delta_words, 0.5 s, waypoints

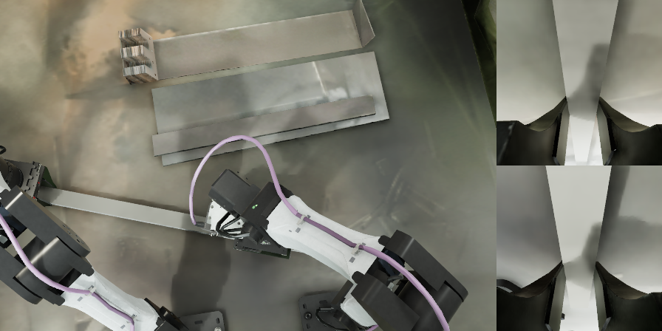R 65 1012 137, 0 100 -1, 19 1 98, 29. L -392 1014 225, 1 100 1, 19 -1 98, 29. Camera 1027, 0 96 27, 100 0 0

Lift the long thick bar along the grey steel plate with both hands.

R right 14 up 51 away 28 tipaway 2 ccw 3 close 29 L right 9 up 49 away 8 tipaway 1 ccw 2 tipleft 1 close 29
